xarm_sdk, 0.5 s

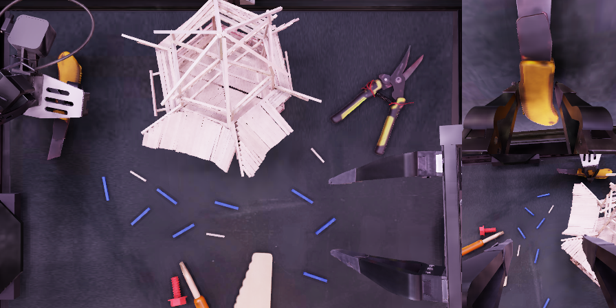R 95 -104 357, -3 86 -51, 100 0 -5, 56. L 270 289 28, 30 -8 -95, 21 98 -1, 37. Camera 146 -8 698, 2 1 -100, -1 -100 -1
right.set_servo_cartesian([94.8, -103.6, 356.8, -174.8, -58.9, 85.8])
right.set_gripper_position(835)
left.set_servo_cartesian([270.0, 288.7, 28.0, -179.3, 18.2, 168.2])
left.set_gripper_position(542)

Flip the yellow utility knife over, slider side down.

right.set_servo_cartesian([96.6, -100.0, 350.9, -172.5, -58.1, 83.3])
right.set_gripper_position(846)
left.set_servo_cartesian([268.4, 290.8, 13.8, -180.0, 18.3, 167.0])
left.set_gripper_position(0)
